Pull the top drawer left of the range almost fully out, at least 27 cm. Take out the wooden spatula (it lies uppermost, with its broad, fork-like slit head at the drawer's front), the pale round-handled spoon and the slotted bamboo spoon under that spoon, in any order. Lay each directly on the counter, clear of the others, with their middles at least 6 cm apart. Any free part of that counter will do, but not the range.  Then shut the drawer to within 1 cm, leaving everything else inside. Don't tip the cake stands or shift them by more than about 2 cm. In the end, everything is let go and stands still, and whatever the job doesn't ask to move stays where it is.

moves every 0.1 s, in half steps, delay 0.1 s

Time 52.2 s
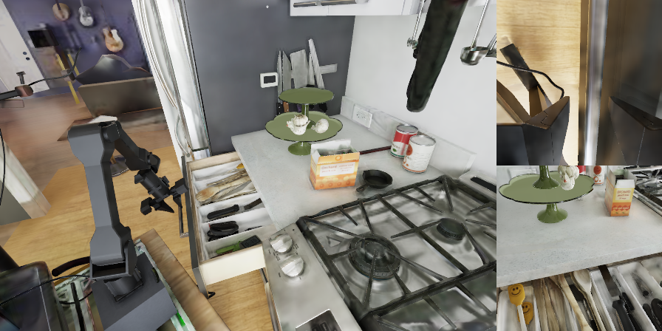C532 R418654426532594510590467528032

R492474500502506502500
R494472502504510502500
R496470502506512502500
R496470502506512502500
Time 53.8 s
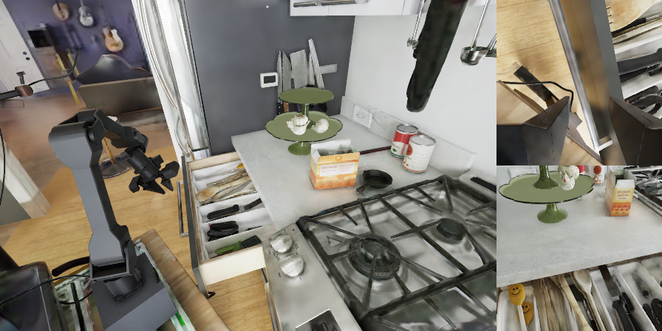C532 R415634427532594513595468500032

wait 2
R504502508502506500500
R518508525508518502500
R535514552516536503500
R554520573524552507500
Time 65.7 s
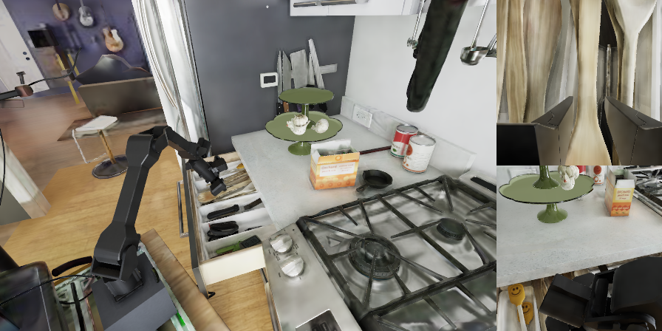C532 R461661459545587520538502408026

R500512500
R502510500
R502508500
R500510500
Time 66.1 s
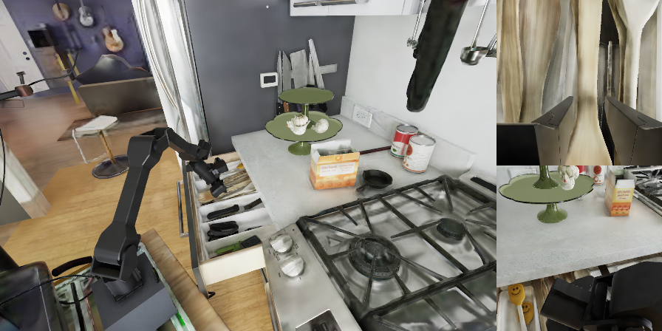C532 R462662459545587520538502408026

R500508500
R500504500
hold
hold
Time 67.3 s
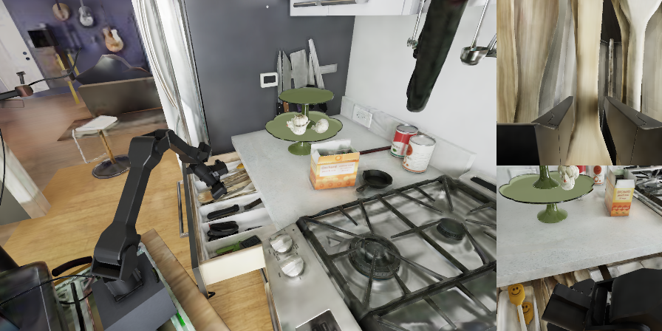C532 R462665459547586520538501408026

R500506498
hold
hold
hold
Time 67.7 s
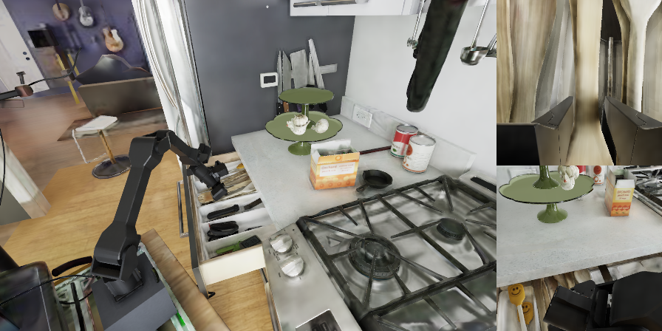C532 R462666459547586520538501408026

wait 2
R500500500502500500474
R500500500502500500474
R502500500500500500483
R500500500500500500483
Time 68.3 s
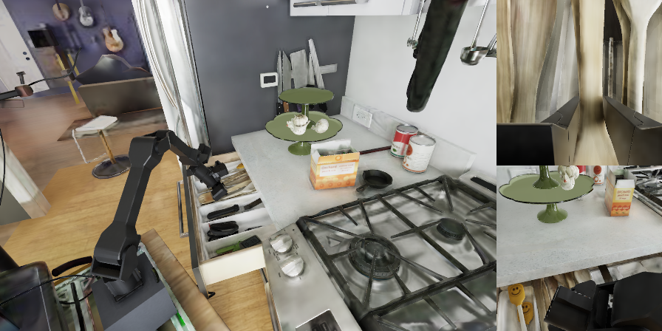C532 R462666459547586521538501408017

R500500500500500500483
R500488500498500502490
R500474502498500506490
R498468502498500508490
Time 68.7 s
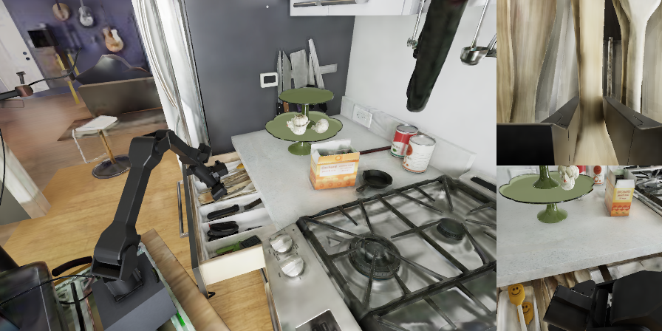C532 R462664459545587519538501408017

R500480500
R500480500498500506490
R496478498495498510490
R496468500495500514490
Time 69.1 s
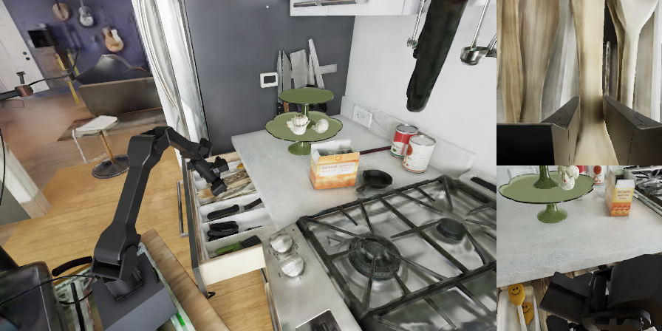C532 R462660459541590518538501408017

R498468500495500514490
R498480500496500508490
R498480498496498508490
R496474498497498512490
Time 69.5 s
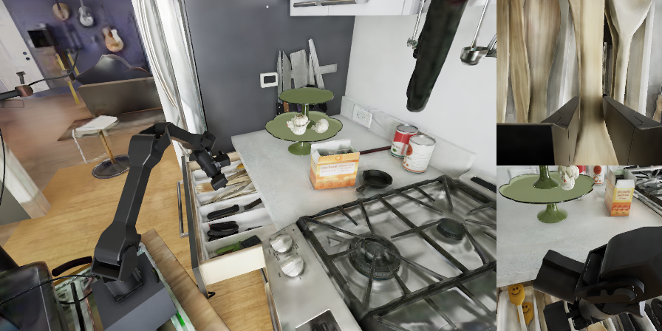C532 R462655459534593515538501408017

R492470498495498516490
R494468498495498516490
R496478498495498512490
R486486495494494508490
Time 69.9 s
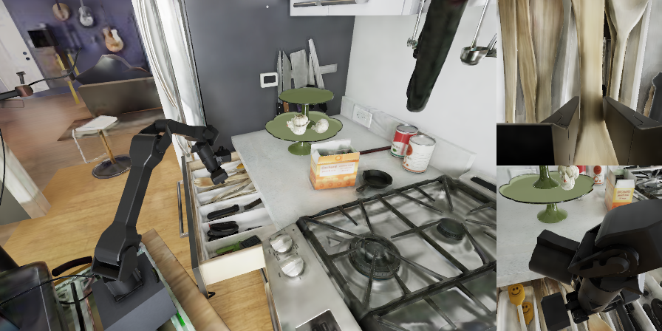C532 R460649458524596512539502408017

R479488491494490506490
R475486489494488506490
R473482490496486506490
R477486489496488504490
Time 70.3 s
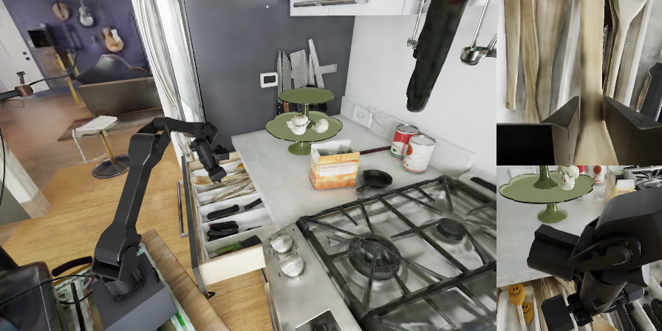C532 R456647456519598510546500411017

R477488489496488502490
R475492489498486502490
R473490488498486500490
R473490488498486500490
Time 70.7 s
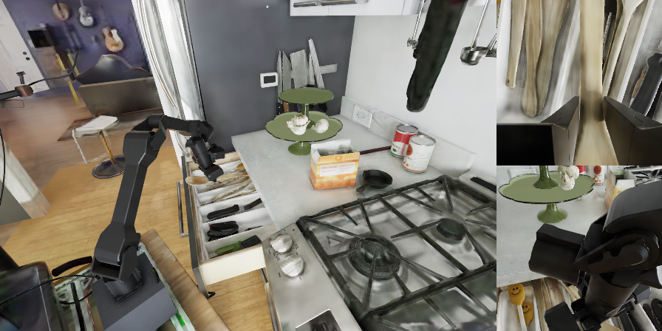C532 R452645454516598510554499416017

R473490488498486500490
R475488487500484498490
R477486487502482496490
R477486489502482494490
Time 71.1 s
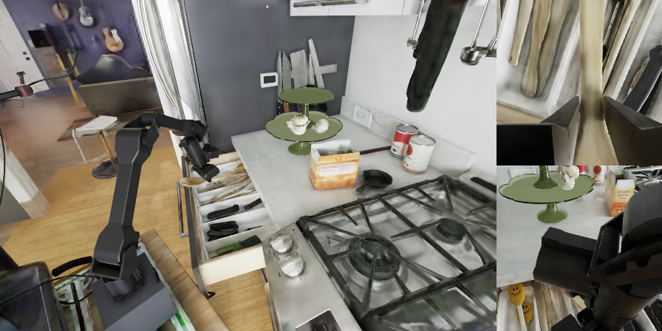C532 R447642452517598511563498422017

R479486489502484496490
R486492493502490498490
R492486492506486492490
R495476490511480485490
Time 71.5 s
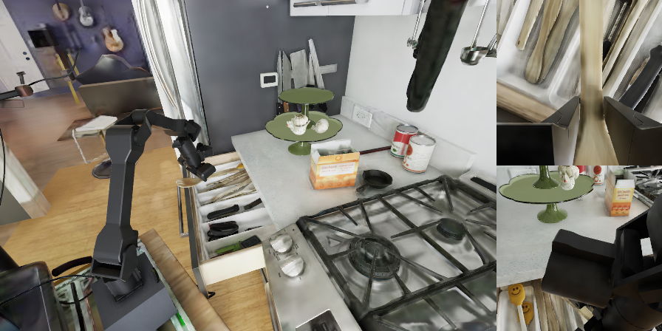C532 R444640450519597514569498428017

R496480492509482487490
R506480494511484487490
R512476493513484483490
R510480495511486485490
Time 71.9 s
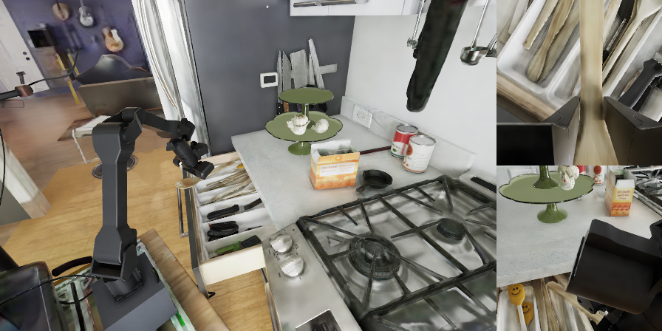C532 R445635448526593526578495438017

R510480497511486485490
R514478495513484483490
R514480495511484485490
R508490498506492494490
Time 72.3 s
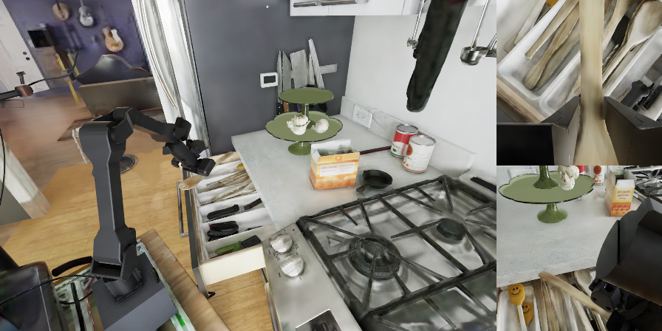C532 R447631448532588536584492446017

hold
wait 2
R504500500
R522496501500498498490
R546496499496496498490
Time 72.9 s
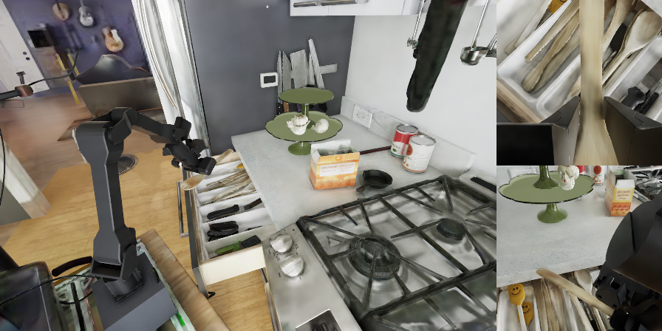C532 R448631448532587537584492447017

R570496500494492498490
R590494495492490498490
R607492488492486498490
R623492479492486498490
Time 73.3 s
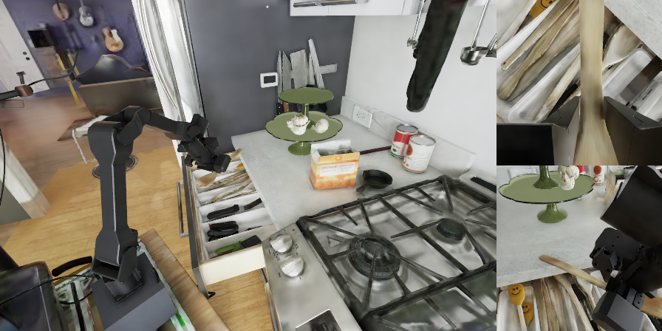C532 R466630447531589535587488453017

R632492468494484496490
R640490458496484494490
R641490446496482494490
R638488434496482494490
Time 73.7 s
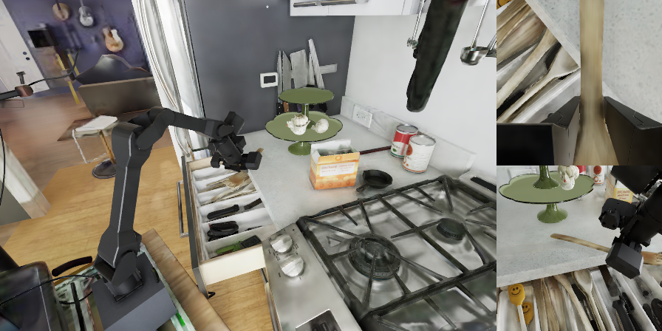C532 R493628439529589535592485463017

R630488426498484494490
R622488423498484492490
R610490421498486492490
R592490426500488492490
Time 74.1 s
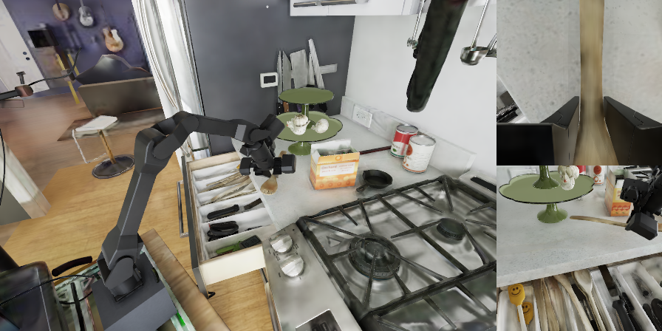C532 R518626423529588537594480474017

R572492436500490494490
R551492451500492494490
R528496470500496496490
R511500489
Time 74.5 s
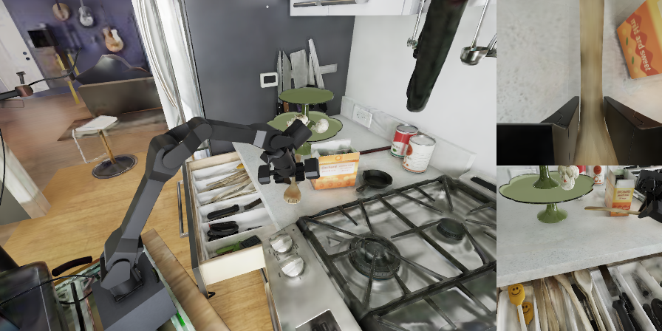C532 R529625413530587538595477478017

R502500500
hold
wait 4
R502504500
R504510502
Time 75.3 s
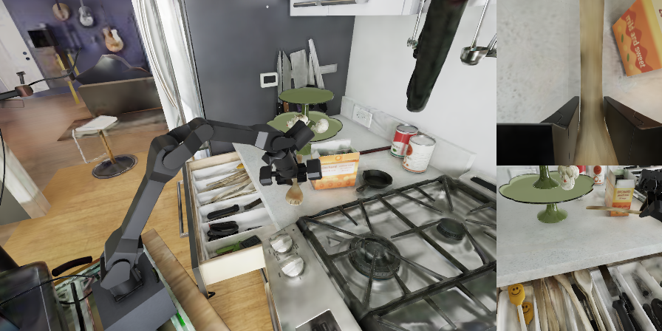C532 R529625413530587539595477478017

R504516500
R502516500
R502512502
R502512502
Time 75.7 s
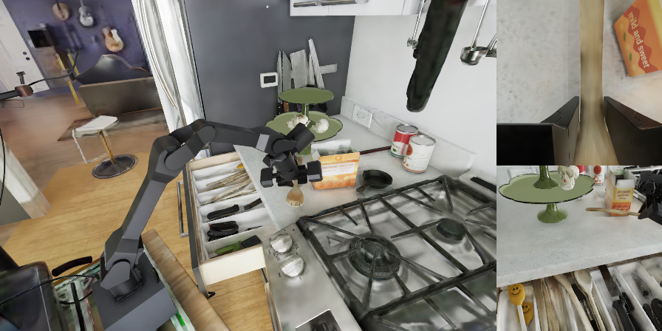C532 R530628413530587539595477478017

R502512502
R502510500
R502510500
R502510500
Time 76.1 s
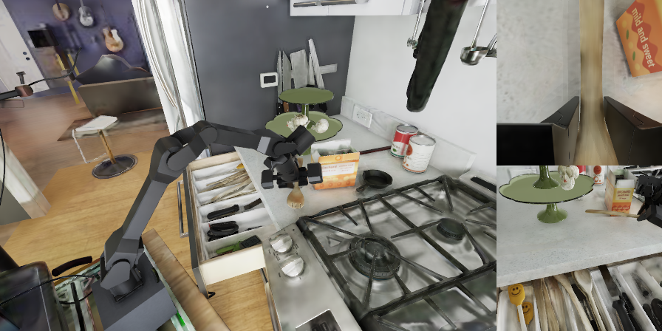C532 R530629414530587539595477478017

R502510502
R500512500
R502510500
R502512502
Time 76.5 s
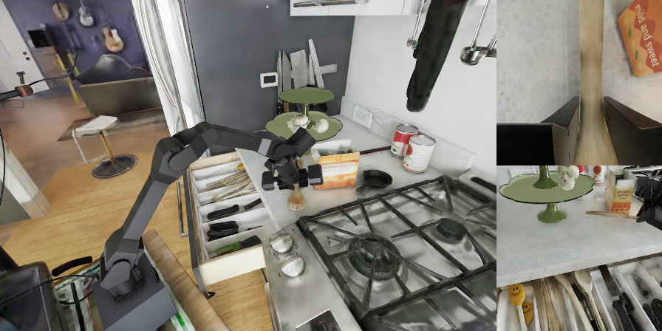C532 R531631414530587539595477478017

R504510500
R502508500
R500504500
hold
